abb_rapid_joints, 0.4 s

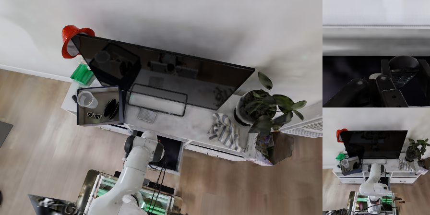R joints -1 97 0 -96 0 168 -2, 244 -12 -302, -45 1 -89, -3 100 2, 33. Camera 253 -111 1329, 30 8 -95, 27 -96 0
MoveAbsJ [-0.8,96.9,0.0,-95.6,-0.2,168.0,-1.7], vmax, fine, tool0;
g_MoveTo 32.6;

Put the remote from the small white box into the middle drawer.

MoveAbsJ [0.9,99.8,-0.8,-91.0,0.2,166.0,-0.2], vmax, fine, tool0;
g_MoveTo 0.3;
